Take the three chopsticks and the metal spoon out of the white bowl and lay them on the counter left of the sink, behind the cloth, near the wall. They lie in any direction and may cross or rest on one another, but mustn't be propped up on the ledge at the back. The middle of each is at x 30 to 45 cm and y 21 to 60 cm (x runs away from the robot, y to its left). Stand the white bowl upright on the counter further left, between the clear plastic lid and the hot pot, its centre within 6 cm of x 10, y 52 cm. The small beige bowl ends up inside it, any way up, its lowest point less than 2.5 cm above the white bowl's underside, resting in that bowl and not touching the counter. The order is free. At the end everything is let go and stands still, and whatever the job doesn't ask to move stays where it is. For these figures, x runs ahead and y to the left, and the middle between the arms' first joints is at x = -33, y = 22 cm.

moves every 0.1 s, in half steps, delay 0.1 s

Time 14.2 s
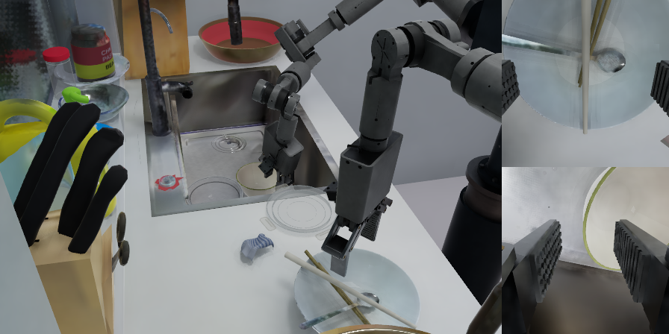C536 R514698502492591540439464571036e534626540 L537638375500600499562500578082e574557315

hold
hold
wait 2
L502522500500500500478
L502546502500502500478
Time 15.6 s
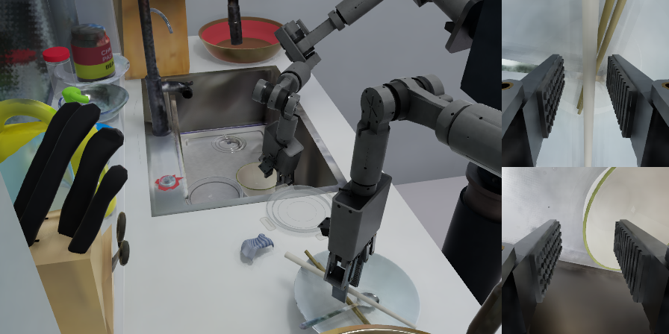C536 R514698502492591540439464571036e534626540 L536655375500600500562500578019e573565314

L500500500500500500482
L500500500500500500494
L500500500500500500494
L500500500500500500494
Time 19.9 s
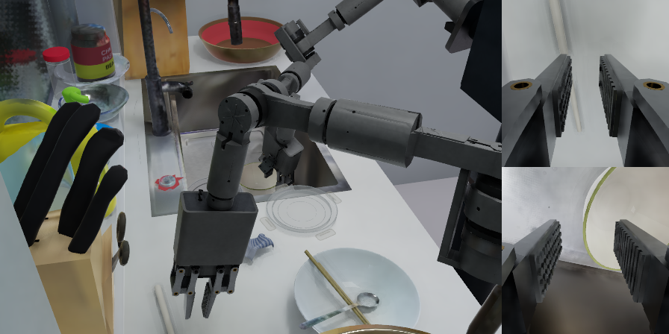C536 R514698502492591540439464571036e534626540 L481648363481598496597520513019e562569334

L577466500498552491505
L577480500498552491505
L581488501498552491508
L583492503496552491506
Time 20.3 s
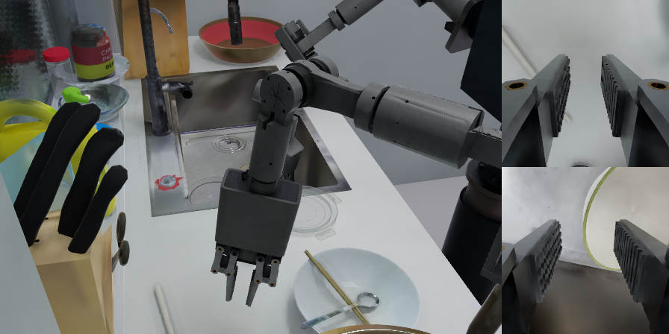C536 R514698502492591540439464571036e534626540 L499643364487599500595512473023e568564322

L583498503494552491507
L583502503494552491505
L579504503495548493507
L571506503495542495506
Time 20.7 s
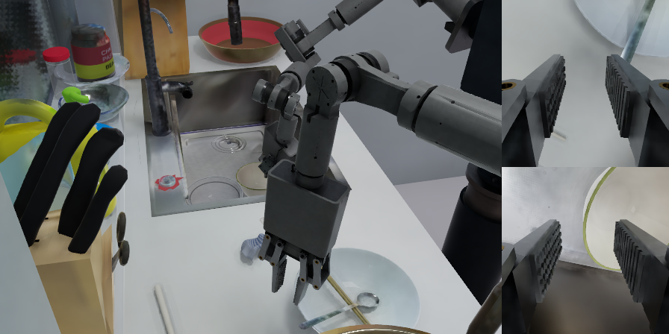C536 R514698502492591540439464571036e534626540 L516643365494600499578505438029e572563315

L558506503494534497505
L548506503496530497500
L536504501496522497500
L526504501496516499500
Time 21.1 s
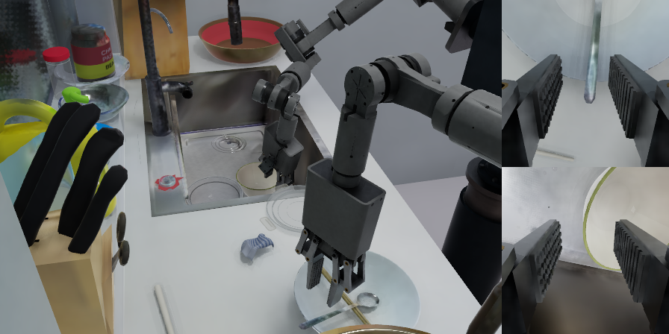C536 R514698502492591540439464571036e534626540 L527645365496600497563500422032e575564311

L514502501498508500500
hold
hold
hold
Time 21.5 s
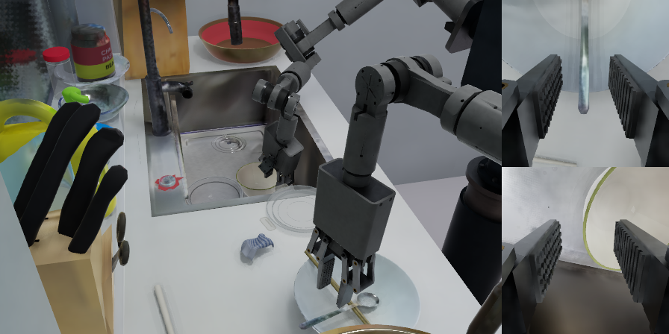C536 R514698502492591540439464571036e534626540 L529645366496600496559499420032e576564311

hold
L500528502
L500556502500502500500
L504562499
L502556498
L502540498
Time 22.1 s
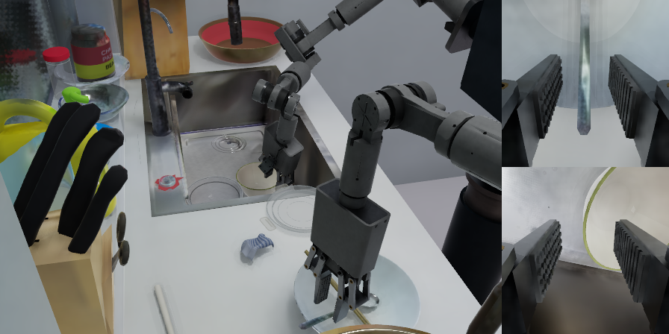C536 R514698502492591540439464571036e534626540 L528656365496600497559500419032e575568310

L502528498
L500514500500500500468
L500504500500500500468
L500500500500500500479
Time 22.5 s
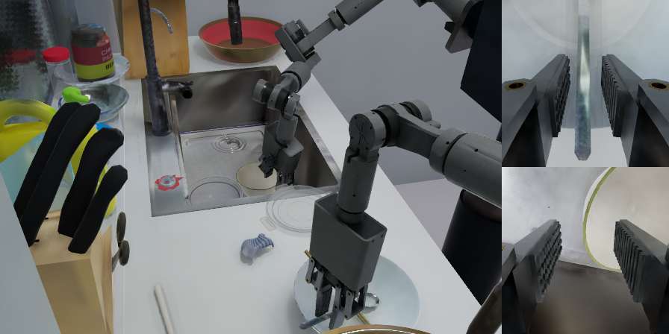C536 R514698502492591540439464571036e534626540 L529659365496600496559500419008e575570310

L500500500500500500493
L500500500500500500493
L500500500500500500493
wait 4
L498468500
L496434499500496498493
L480416500504484499493
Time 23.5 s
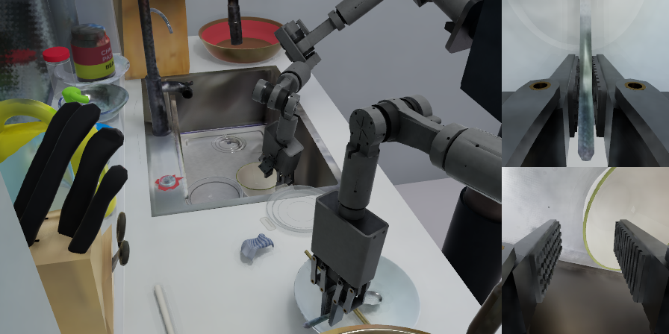C536 R514698502492591540439464571036e534626540 L529654365497600496560499420008e575568311

L466414498505476497493
L452434493507464495493
L442454493509454494493
L439478491509450494493
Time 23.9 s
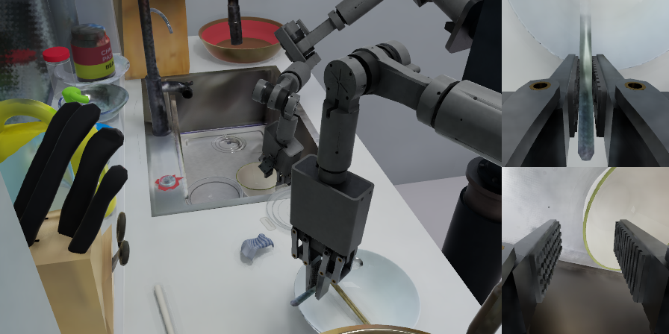C536 R514698502492591540439464571036e534626540 L520640363502600501579500438008e573562315

L436494492511448494493
L437508490511446494493
L437516490511446496493
L439524491513448496493
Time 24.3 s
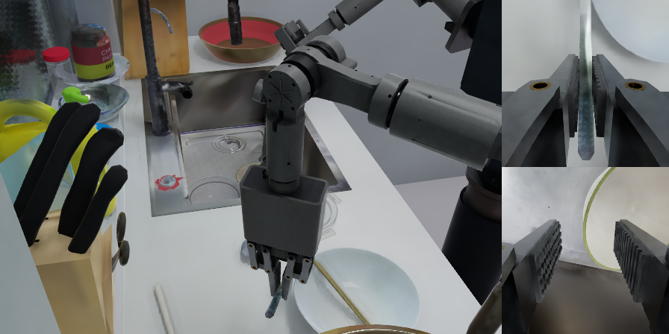C536 R514698502492591540439464571036e534626540 L506639361502599511597500474008e569564321

L437532490513448496493
L439542489513448498493
L439548491512448500493
L445556490512452502493
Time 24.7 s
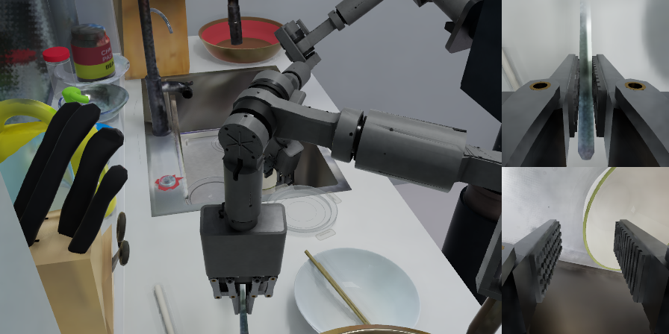C536 R514698502492591540439464571036e534626540 L492647359497598521599500514008e565570325

L451562491512458502493
L463562491508468501493
L471562494506474501493
L482552497504484501493
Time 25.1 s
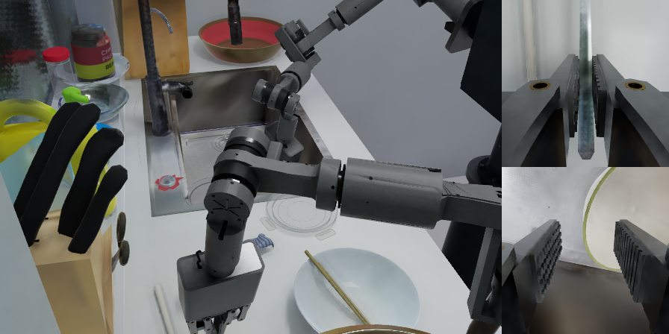C536 R514698502492591540439464571036e534626540 L483660358488596525592501539008e564577326

L493540497502492500493
L496528497
L498520498500496498493
L498510500
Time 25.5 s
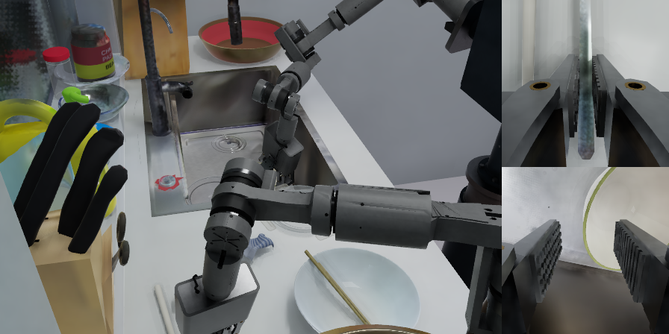C536 R514698502492591540439464571036e534626540 L481666357487596526590500544008e564581327

hold
hold
hold
hold
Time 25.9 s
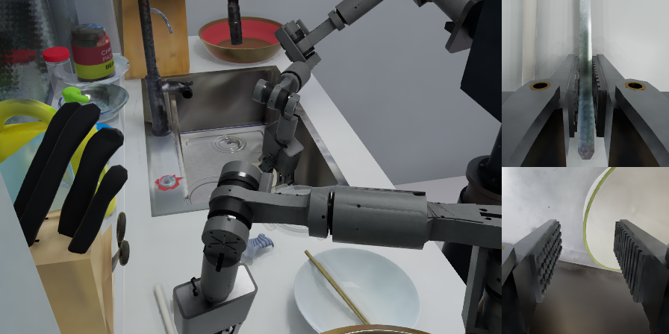C536 R514698502492591540439464571036e534626540 L481666357487596526590500544008e564582328

L500500500500500500514
L500500500500500500513
L500500500500500500512
hold
hold
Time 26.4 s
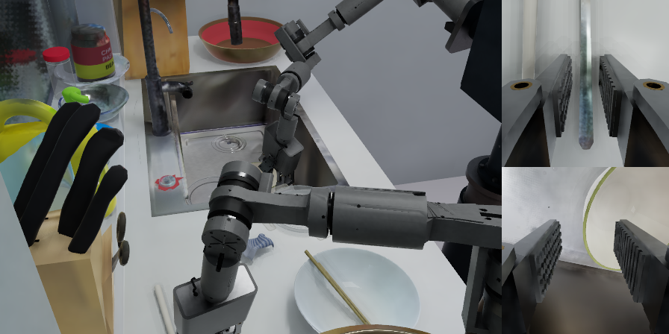C536 R514698502492591540439464571036e534626540 L481666357487596526590500544019e564582328

hold
hold
L509466494
L517432487
L539408499496496499500
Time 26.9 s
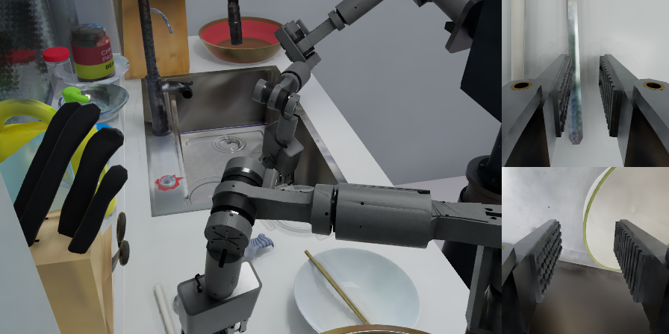C536 R514698502492591540439464571036e534626540 L484661357488596526590499544019e566578324

L563400512492492499500
L587420535492492499507
L601446549491488496507
L612472554489488494512
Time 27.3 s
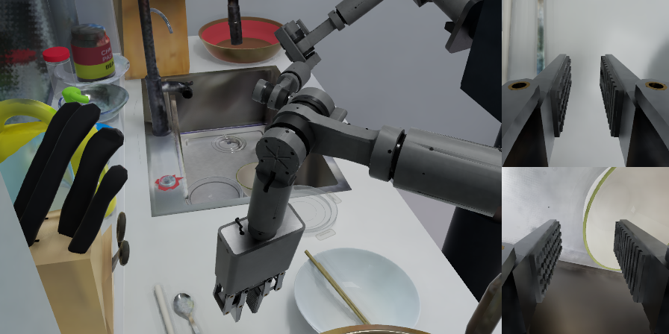C536 R514698502492591540439464571036e534626540 L502645363490598519585499552023e573566313

L614486552489490496509
L608498543491490496513
L601504537491490494509
L584508530493492495510
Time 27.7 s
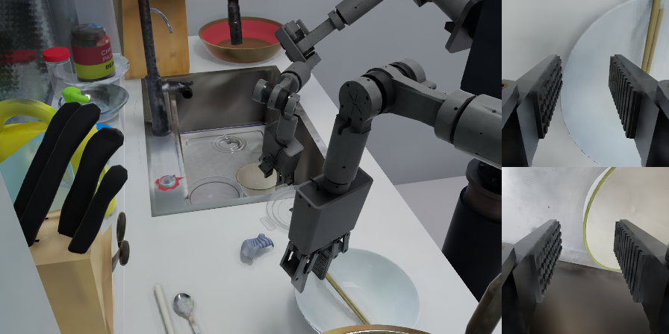C536 R514698502492591540439464571036e534626540 L525645373493599511580499560037e578561309

L571508525494494497506
L552508518494496497500
L536506513496498497500
L517502507
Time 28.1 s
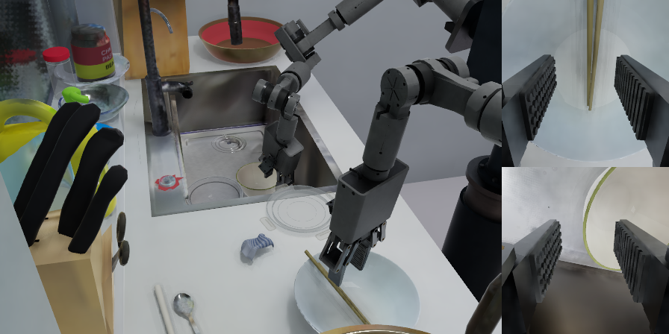C536 R514698502492591540439464571036e534626540 L537646377495600507577500563041e578559309

L504500503
hold
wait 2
L500522502
L497546504500504500500
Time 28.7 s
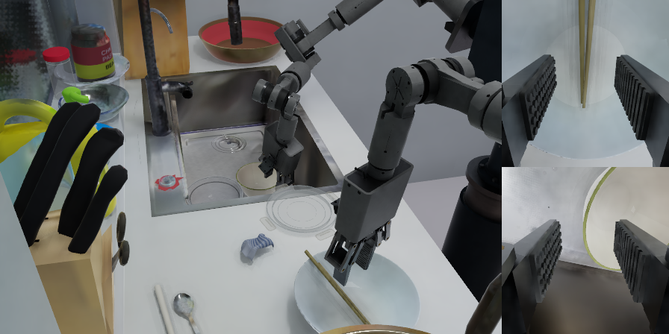C536 R514698502492591540439464571036e534626540 L536647378494600507578500563041e578560310

L500558502500506500493
L500558502500504500493
L502550500498502498493
L500540502
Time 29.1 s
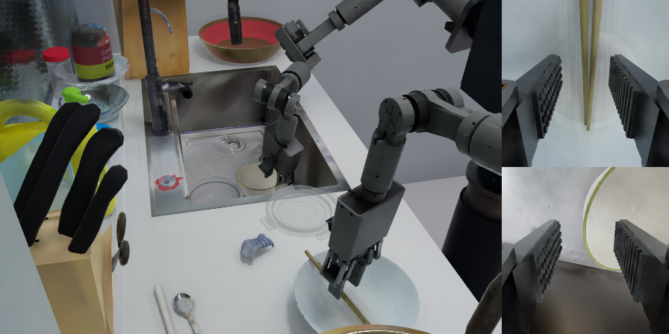C536 R514698502492591540439464571036e534626540 L537659378495600507579500561032e576565310

L500530502
L500522500e498526498
L500510500500502500469e501520496
L502504502502500500469
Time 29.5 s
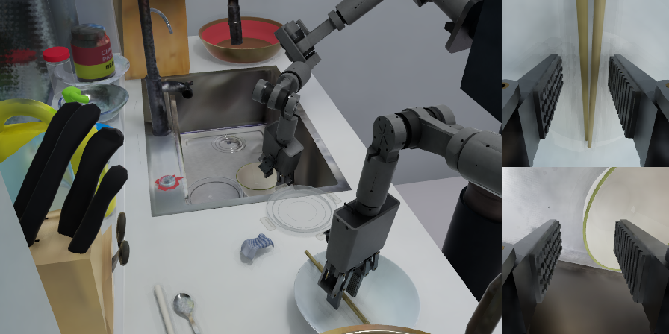C536 R514698502492591540439464571036e534626540 L536663379495600507580500560021e575568311

L500500500500500500480
hold
hold
hold
